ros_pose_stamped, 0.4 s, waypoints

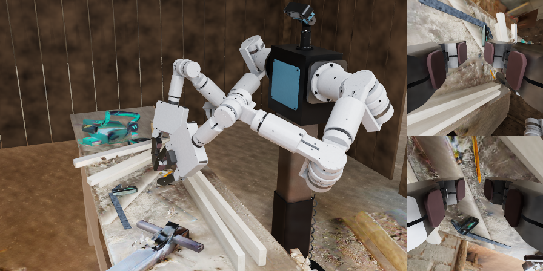R 576 -181 61, 25 12 -96, -52 85 -3, 44. L 665 143 173, 28 -68 -68, 2 -71 71, 41. Camera 1034 1613 878, -32 -88 -34, -94 34 0
right_pose: {position: {x: 0.5761, y: -0.1814, z: 0.0609}, orientation: {x: -0.270, y: 0.953, z: 0.023, w: 0.137}}
right_gripper: {position: 0.0440}
left_pose: {position: {x: 0.6647, y: 0.1428, z: 0.1732}, orientation: {x: 0.915, y: 0.062, z: 0.127, w: 0.379}}
left_gripper: {position: 0.0407}

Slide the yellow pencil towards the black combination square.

right_pose: {position: {x: 0.5665, y: -0.1789, z: 0.0242}, orientation: {x: -0.317, y: 0.944, z: 0.032, w: 0.087}}
right_gripper: {position: 0.0416}
left_pose: {position: {x: 0.6646, y: 0.1428, z: 0.1731}, orientation: {x: 0.914, y: 0.061, z: 0.127, w: 0.379}}
left_gripper: {position: 0.0404}
